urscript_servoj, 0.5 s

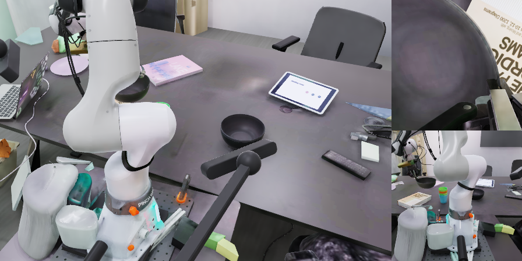R joints 28 25 12 -102 -20 116 57, 501 348 211, 3 -26 -97, 12 96 -25, 4. Camera -571 -378 899, 75 26 -61, 33 -95 0
servoj([0.4969, 0.4348, 0.2105, -1.7850, -0.3513, 2.0304, 0.9881])
rq_move(243)

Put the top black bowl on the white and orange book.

servoj([0.6431, 0.8115, 0.2136, -1.3618, -0.3541, 1.8857, 1.0795])
rq_move(255)
